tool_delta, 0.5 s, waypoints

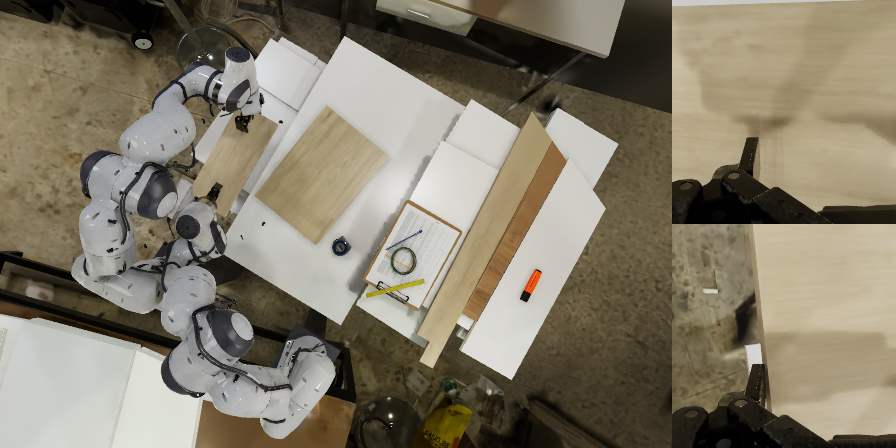R -462 1257 175, -14 91 38, 54 -26 80, 88. L -315 1250 464, -12 97 -22, 47 25 85, 88. Camera 1309, 0 100 6, 100 0 0

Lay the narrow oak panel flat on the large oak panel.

R486518492500502495500 L498488501504498494499
